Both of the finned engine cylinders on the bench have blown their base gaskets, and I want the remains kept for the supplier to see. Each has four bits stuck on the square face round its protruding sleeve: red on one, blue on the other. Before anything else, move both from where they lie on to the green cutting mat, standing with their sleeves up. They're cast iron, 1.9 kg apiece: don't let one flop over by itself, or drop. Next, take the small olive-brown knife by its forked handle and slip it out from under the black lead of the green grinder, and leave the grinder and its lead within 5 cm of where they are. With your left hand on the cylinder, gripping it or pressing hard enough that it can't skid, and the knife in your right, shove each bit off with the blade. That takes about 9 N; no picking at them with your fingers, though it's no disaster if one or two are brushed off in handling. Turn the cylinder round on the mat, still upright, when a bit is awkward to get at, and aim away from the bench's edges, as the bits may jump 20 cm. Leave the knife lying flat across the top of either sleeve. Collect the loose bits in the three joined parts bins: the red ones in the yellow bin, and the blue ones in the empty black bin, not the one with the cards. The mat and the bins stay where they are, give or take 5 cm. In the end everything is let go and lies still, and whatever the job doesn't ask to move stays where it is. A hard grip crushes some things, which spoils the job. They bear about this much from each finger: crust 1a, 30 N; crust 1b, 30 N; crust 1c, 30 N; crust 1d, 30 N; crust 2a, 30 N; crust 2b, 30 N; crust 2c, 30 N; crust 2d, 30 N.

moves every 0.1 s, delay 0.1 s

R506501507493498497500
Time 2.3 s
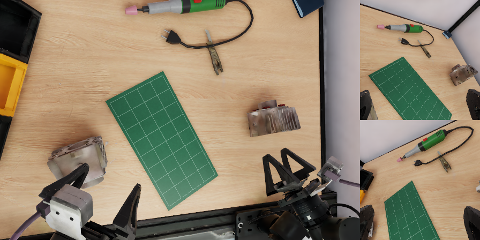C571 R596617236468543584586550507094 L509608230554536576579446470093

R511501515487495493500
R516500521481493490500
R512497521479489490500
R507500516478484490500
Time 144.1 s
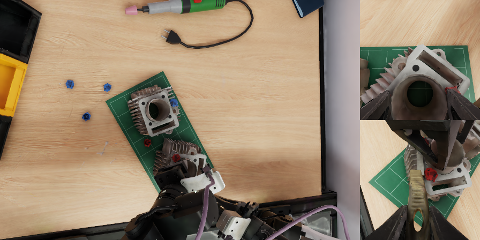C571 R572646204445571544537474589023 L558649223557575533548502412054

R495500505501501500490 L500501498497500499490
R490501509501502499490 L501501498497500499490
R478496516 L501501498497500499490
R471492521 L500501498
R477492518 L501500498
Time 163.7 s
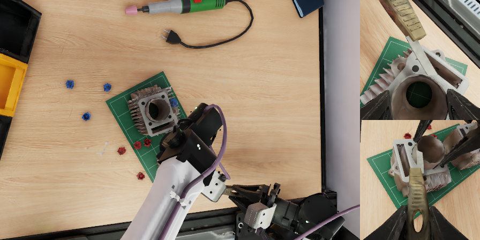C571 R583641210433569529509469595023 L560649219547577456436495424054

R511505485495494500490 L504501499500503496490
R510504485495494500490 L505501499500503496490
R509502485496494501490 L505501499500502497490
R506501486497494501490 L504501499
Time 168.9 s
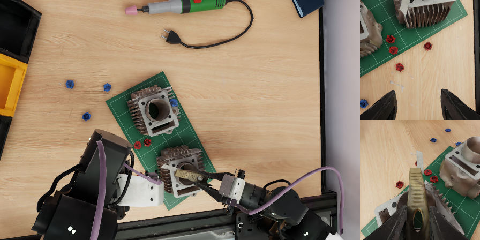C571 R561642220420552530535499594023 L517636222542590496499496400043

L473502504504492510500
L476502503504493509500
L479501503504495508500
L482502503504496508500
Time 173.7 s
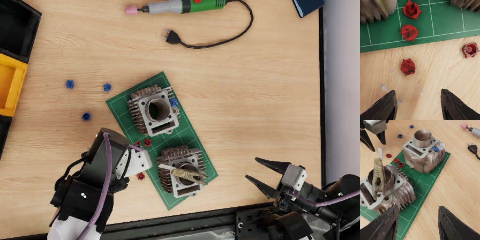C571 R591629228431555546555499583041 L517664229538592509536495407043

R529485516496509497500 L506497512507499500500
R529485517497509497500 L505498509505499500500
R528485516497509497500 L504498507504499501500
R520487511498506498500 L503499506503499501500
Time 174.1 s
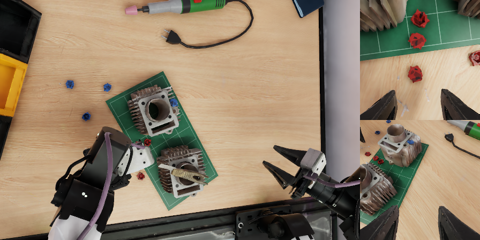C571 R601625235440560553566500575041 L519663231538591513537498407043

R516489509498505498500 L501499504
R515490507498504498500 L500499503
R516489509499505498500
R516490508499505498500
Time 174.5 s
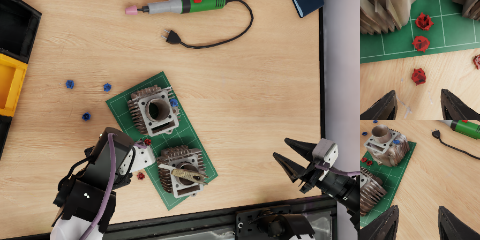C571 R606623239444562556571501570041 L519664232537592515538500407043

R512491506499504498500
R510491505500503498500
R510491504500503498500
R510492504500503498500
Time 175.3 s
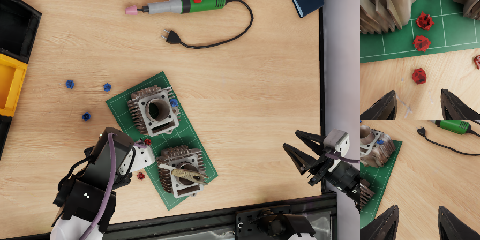C571 R611622243450564559576500565041 L519664232537592515538500407043

R503493499
R503493499
R502494499
R501497499
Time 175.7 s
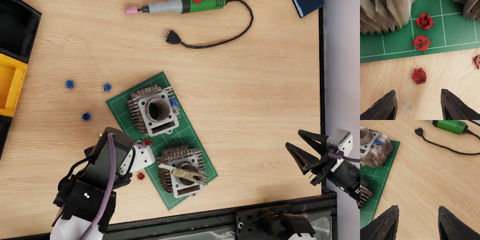C571 R612620243451564560577499564041 L519664232537592515538500407043

hold
hold
hold
hold
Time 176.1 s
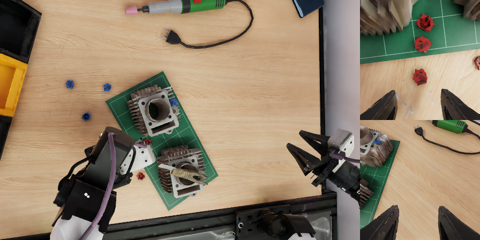C571 R612621243451565559577499564041 L519663232537592515538500407043

hold
L502507500
L504513501
L505516501
L505516502501501499500
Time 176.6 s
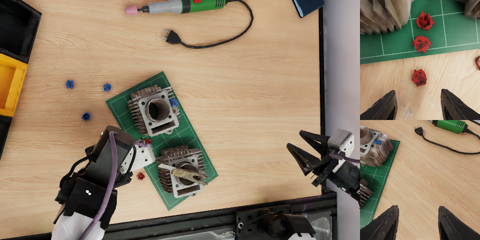C571 R612621243451565559577499564041 L519665232537592514537499407043

L504514502
L502513500
L501514497500500499495
L501515496500500499495
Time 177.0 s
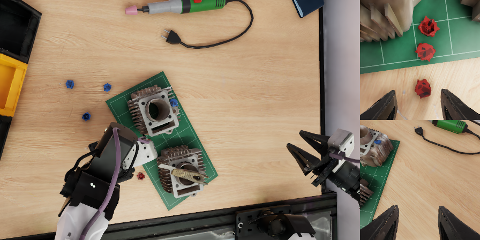C571 R612621243451565559577499564041 L521668234538591515536500407041

L501516496499500500494
L500515495
L499511495
L498508495
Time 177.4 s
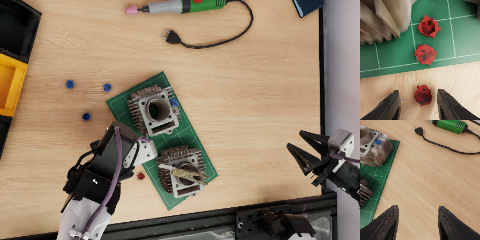C571 R612621243451565559577499564041 L522670234538592514536500407036

L498507495500499499495
L498507494499499499495
L497507493499499500494
L498505494499499500494
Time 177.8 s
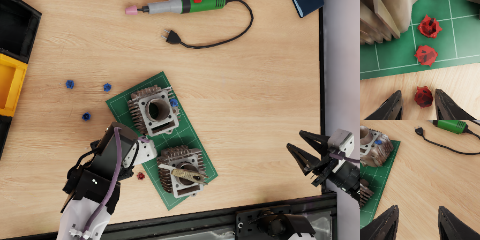C571 R612621243451564559576499564041 L521672234538592514536500407030

L499502498500500500494
L500500500501500499494
L500499500500500499494
L500499500500500500494
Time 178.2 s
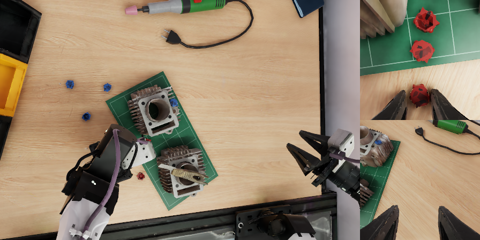C571 R612621243451564559576499564041 L521672233538591515536500407021

L500499499500500500494
L499499499500500500494
L499499500500500500494
L500499500500500500495
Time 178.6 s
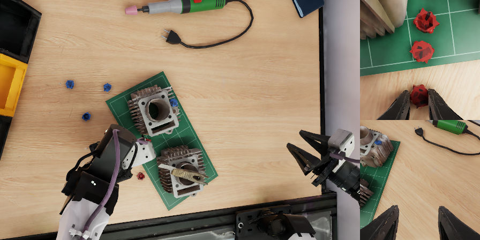C571 R612620243451564559576499564041 L521672233538591514536500407018

L500499500500500500495
L500499500500500500507
hold
hold
hold
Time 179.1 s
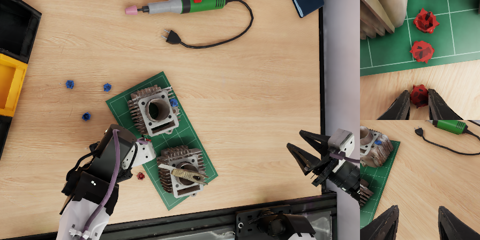C571 R612620243451564559576499564041 L521672233538591515536500407018

L493480499
L487460498499499500500
L478441505499495501500
L472430516499492502500
L462437523496488504500
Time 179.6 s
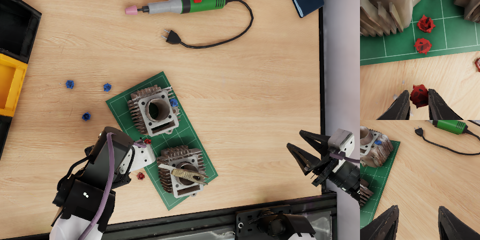C571 R612620243451564559576499564041 L518657235539590519541502409018

L453449522492486506500
L450470518490486506500
L453485517490487506500
L456497516490488506500
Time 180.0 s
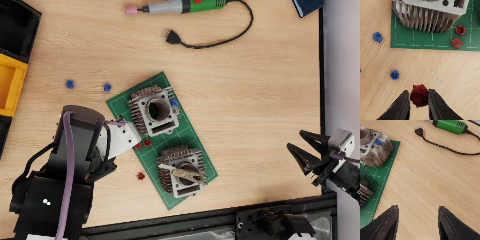C571 R612620243451564559576499564041 L504642244533592523556500417018

L468501513492492505500
L467499518495492505500
L465499522496491505500
L458499528496488506500
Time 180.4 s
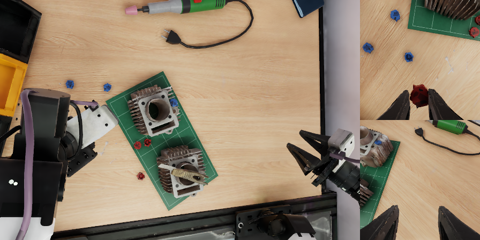C571 R612620243451564559576499564041 L495642248529594519565495424018

L464501524497490505500
L464501523497490506500
L462500524497489506500
L456499529497487506500
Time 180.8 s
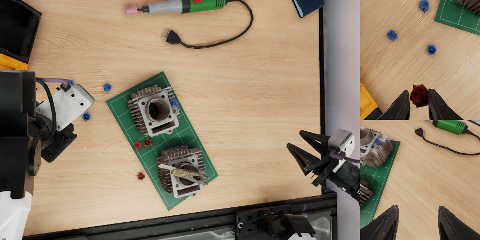C571 R612620243451564559576499564041 L485642255525595520573495432018

L462501524497489506500
L462502522496488506500
L462502522495488506500
L455501527495485506500
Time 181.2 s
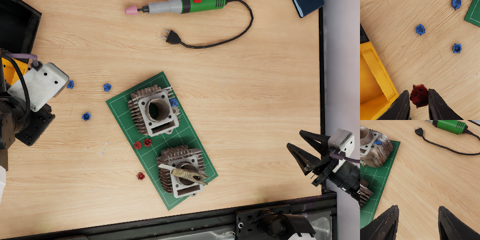C571 R612620243451564559576499564041 L475642262520596520580496440018

L460502522496487505500
L461506520495486505500
L461509519495486505500
L456511525495485506500
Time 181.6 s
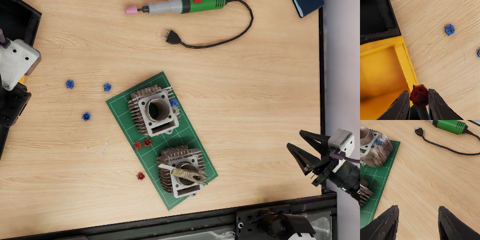C571 R612620243451564559576499564041 L465643269515597520587497451018

L461511520495487505500
L466521515495489505500
L471529512496490504500
L472536512496491505500
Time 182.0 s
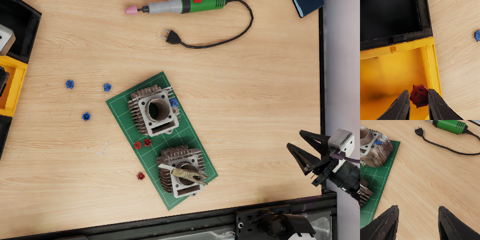C571 R612620243451564559576499564041 L457647273511598517592496461018

L475531513498492505500
L480531510499494504500
L485529506500496504500
L488530503500497503500
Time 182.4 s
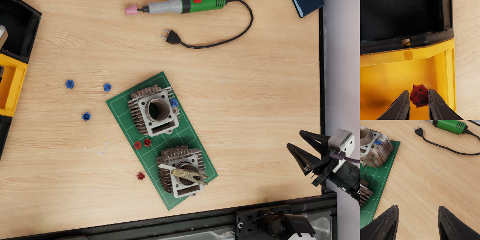C571 R612620243451564559576499564041 L453654276509598517594497465018

L488531501499497503500
L488528502499498503500
L488524503499498503500
L488522502499498503500
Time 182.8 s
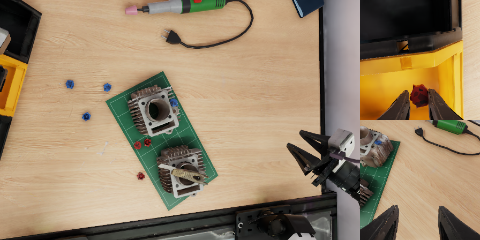C571 R612620243451564559576499564041 L453660276509598517594497465018

L488521501499498503500
L489521499498498503500
L489521499498498503500
L489518500498498503514
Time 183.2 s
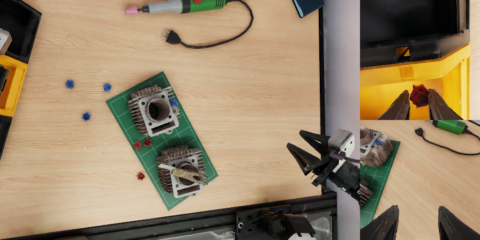C571 R612620243451564559576499564041 L453663277509598518594498465018

L489516499498498503511
L489513499498498503511
L490512498498498503500
L490511498497498503500
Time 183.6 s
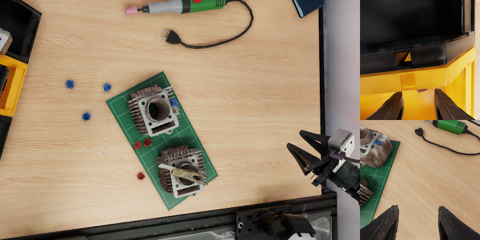C571 R612620243451564559576499564041 L453664277509598519594498465031

L490512497497498503500
L491510497497498502500
L493506499
L496502500
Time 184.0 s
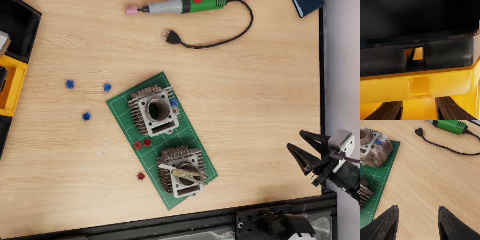C571 R612620243451564559576499564041 L451667276507599516594499467032

hold
L501498502
L501498502
L501498502
L501498502
L501498502
L501498502
L501498501
L501498502
L501498502
L501481501
L501464501
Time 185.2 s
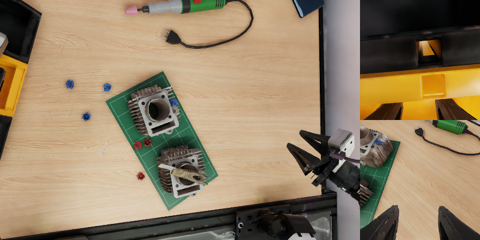C571 R612620243451564559576499564041 L450667276506599516594499467032

L502448500
L504439497
L522441491497500500507
L538445486495499501507
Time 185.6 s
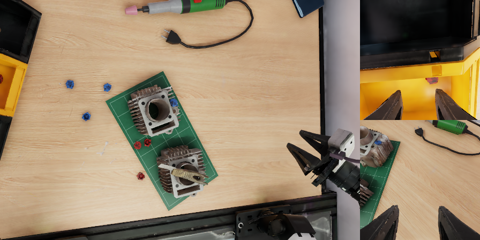C571 R612620243451564559576499564041 L449654280506598517595500468035

L551460483493499501508
L556472482492498502500
L548481482492497502500
L541489484493495503500
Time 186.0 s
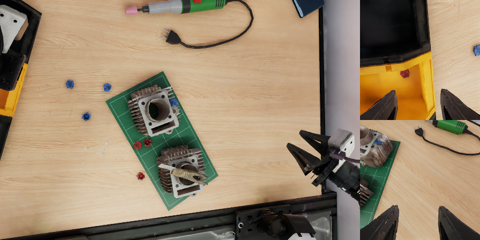C571 R612620243451564559576499564041 L466646278505599511594499466042

L539495487494495503500
L538500489495495503500
L535512491495496503500
L529523491495496503500
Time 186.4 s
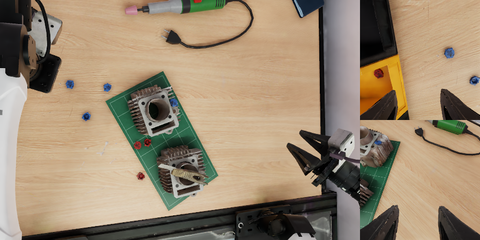C571 R612620243451564559576499564041 L479646277504600507595499469042

L522531492494497503500
L514531491494497503500
L511529493496498503500
L509525494497498502500
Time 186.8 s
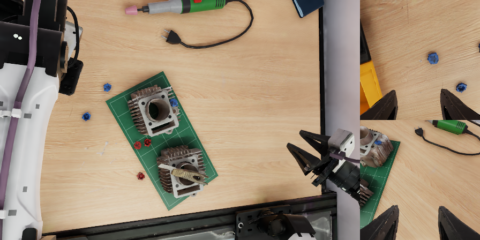C571 R612620243451564559576499564041 L485652276503600503596498471042

L510523495
L510522495
L509521494498500502500
L507519494497500502500
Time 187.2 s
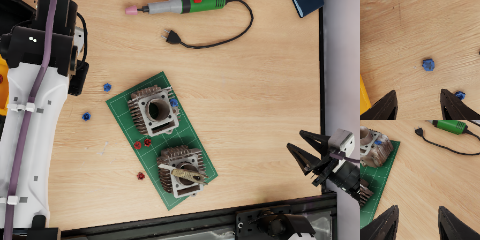C571 R612620243451564559576499564041 L488657276502600503596499472042

L506517494498500502500
L505517494497501502500
L505516493497501502500
L505515493497501502500
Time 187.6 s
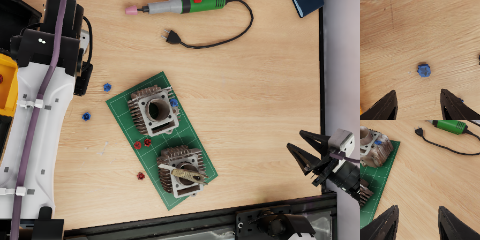C571 R612620243451564559576499564041 L489660276502600502596499473042

L503513492497501502500
L502510492498501502500
L501509492498501502500
L501508491498501502500
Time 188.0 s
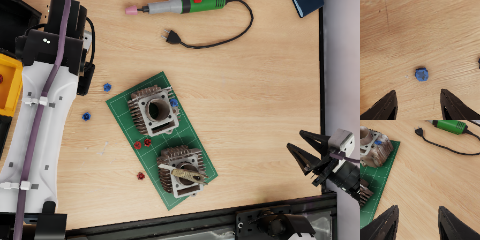C571 R612620243451564559576499564041 L490661276502600502596499473042

L501507492498501502500
L501507491497501502500
L501505493
L500502496
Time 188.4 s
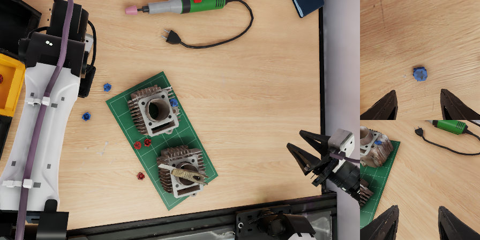C571 R612620243451564559576499564041 L490663275501600501596499472042

L499502497
L499501498
L499501498
hold
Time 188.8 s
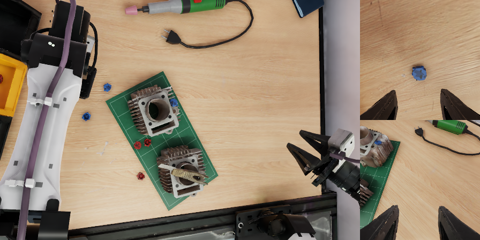C571 R612620243451564559576499564041 L490663274500600500596500472042

hold
L500508499
L500514500
L500518501
L500518504
L500514506
L500510506
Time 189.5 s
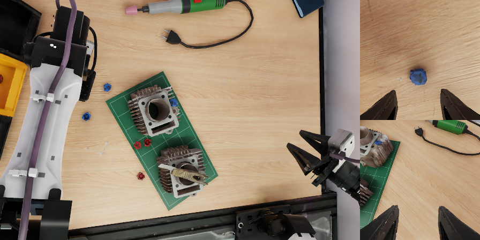C571 R612620243451564559576499564041 L490668273500600497596499472042

L500509506503500499495
L500509505503500500495
L500510505502500500494
L500509505
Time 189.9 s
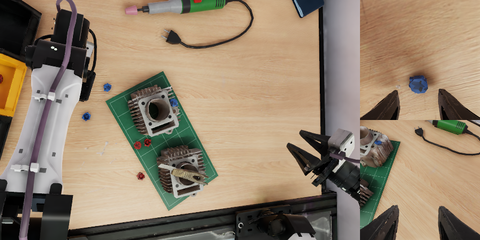C571 R612620243451564559576499564041 L490671273500600498596499472037

L501506505
L501504504
L500501504502500499495
L500501504502500499495
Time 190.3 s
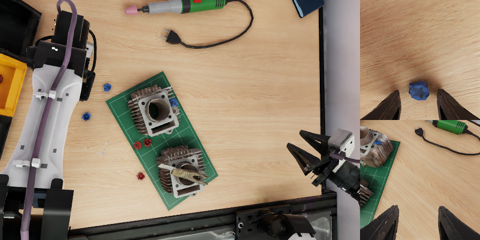C571 R612620243451564559576499564041 L490672274500600499596500472034

L500501503501500499494
L500500504501500500494
L500500504501500500494
L500500503501500500494
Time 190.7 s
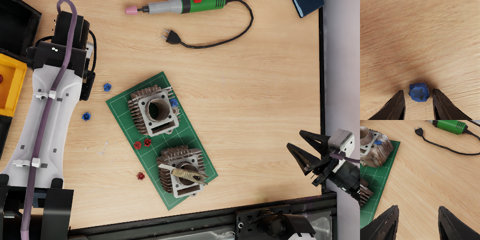C571 R612620243451564559576499564041 L490673274500600499596500472025

L500499503501500500494
L500499503501500500494
L500499502501500500494
L500499502501500500494
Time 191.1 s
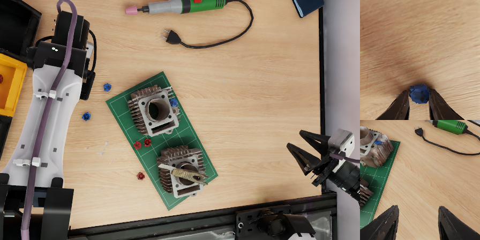C571 R612620243451564559576499564041 L490673274500600499596500472018

L500499502501500500494
L500499501501500500495
L500499501500500500507
hold
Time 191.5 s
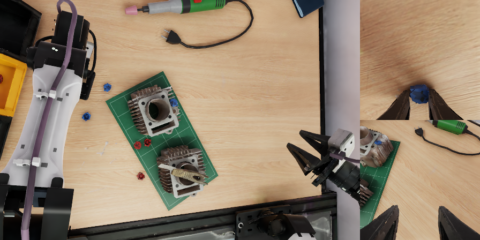C571 R612620243451564559576499564041 L490673274500600500596500472018

hold
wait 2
L499481502
L499463503501500499500
L491446510503500499500
